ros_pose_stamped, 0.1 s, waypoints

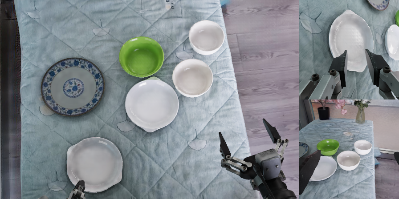R 423 -197 263, 95 17 -25, 18 -98 2, 100. L 361 181 102, 69 -20 -70, 49 -58 65, 25. Camera 153 34 1208, 35 -4 -94, -12 -99 0
right_pose: {position: {x: 0.4229, y: -0.1975, z: 0.2626}, orientation: {x: -0.787, y: -0.079, z: -0.610, w: 0.049}}
right_gripper: {position: 0.1004}
left_pose: {position: {x: 0.3607, y: 0.1809, z: 0.1017}, orientation: {x: 0.838, y: 0.383, z: 0.294, w: 0.253}}
left_gripper: {position: 0.0254}

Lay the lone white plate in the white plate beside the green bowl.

left_pose: {position: {x: 0.3544, y: 0.1849, z: 0.0721}, orientation: {x: 0.815, y: 0.457, z: 0.230, w: 0.273}}
left_gripper: {position: 0.0246}
